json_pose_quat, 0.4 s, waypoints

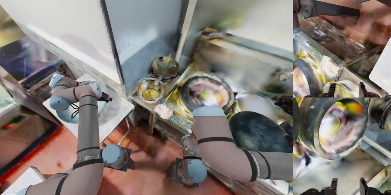R 397 -629 468, 81 17 -56, 30 71 64, 38. L 299 356 354, 22 -63 -75, 8 77 -63, 38. Camera -82 24 1027, 55 10 -83, 18 -98 0
{"right": {"position": [0.397, -0.629, 0.468], "rotation": [0.399, 0.296, 0.833, 0.242], "gripper": 0.038}, "left": {"position": [0.299, 0.356, 0.354], "rotation": [0.119, 0.002, 0.934, -0.336], "gripper": 0.038}}

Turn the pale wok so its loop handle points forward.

{"left": {"position": [0.394, 0.539, 0.377], "rotation": [0.161, -0.035, 0.929, -0.332]}}
